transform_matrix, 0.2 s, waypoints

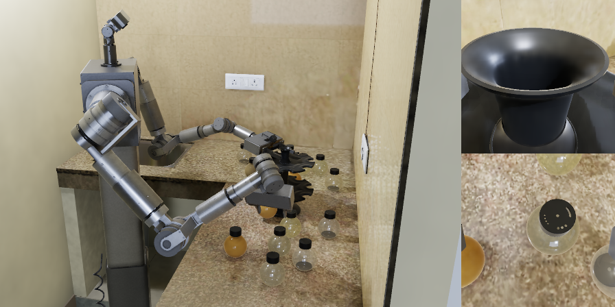R 518 -311 181, 23 53 -82, 90 -43 -2, 80. L 649 54 249, 63 -75 -18, -76 -64 0, 80. Camera 178 -1766 933, 13 93 -34, 99 -14 0
right matrix: 0.362 0.903 0.229 0.518 0.732 -0.428 0.531 -0.311 0.578 -0.024 -0.816 0.181; gripper: 0.080
left matrix: 0.115 -0.765 0.634 0.649 -0.135 -0.644 -0.753 0.054 0.984 0.000 -0.177 0.249; gripper: 0.080

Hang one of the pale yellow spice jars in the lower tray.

right matrix: 0.268 0.939 0.216 0.558 0.659 -0.342 0.670 -0.269 0.702 -0.037 -0.711 0.173
left matrix: 0.114 -0.765 0.634 0.648 -0.136 -0.644 -0.753 0.054 0.984 0.000 -0.177 0.249
